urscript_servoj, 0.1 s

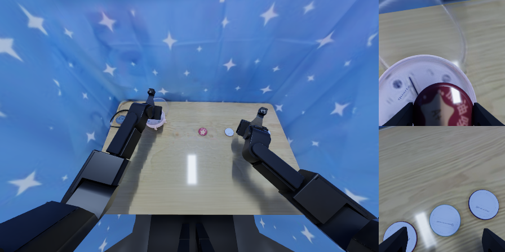R joints -6 27 40 -105 -21 -67 49, 501 -266 107, 64 -30 -71, -42 -91 0, 62. L joints 16 -16 -19 83 19 6 -60, 609 200 84, 56 -10 -82, -18 -98 0, 50. Torso joints 32. Base. Camera 218 27 613, 50 -1 -87, -1 -100 1
servoj([-0.1071, 0.4763, 0.6970, -1.8348, -0.3684, -1.1663, 0.8536]) # right
rq_move(98) # right
servoj([0.2829, -0.2748, -0.3239, 1.4539, 0.3328, 0.0963, -1.0434]) # left
rq_move(128) # left
set_torso([0.032])
set_base([0.000, 0.000, 0.0000])

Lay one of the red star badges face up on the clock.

rq_move(95) # right
servoj([0.2867, -0.2748, -0.3239, 1.4387, 0.3328, 0.0933, -1.0344]) # left
rq_move(235) # left
set_base([0.000, 0.000, -0.0002])
